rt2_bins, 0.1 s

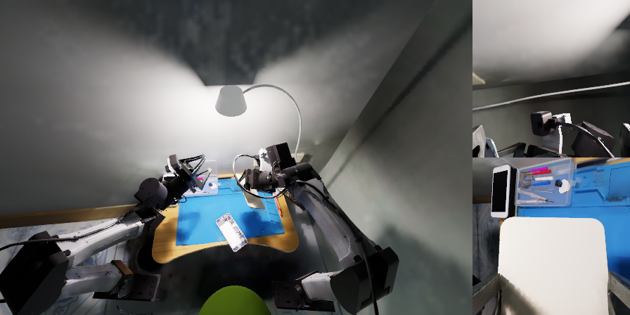R 307 -96 237, 28 59 -76, 21 -81 -55, 71. L 331 55 307, 71 -69 17, -15 9 98, 92. Camera -57 -52 844, 62 0 -78, 4 -100 3

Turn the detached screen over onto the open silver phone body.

0 120 131 119 121 122 133 177 128 137 127 137 127 127 17
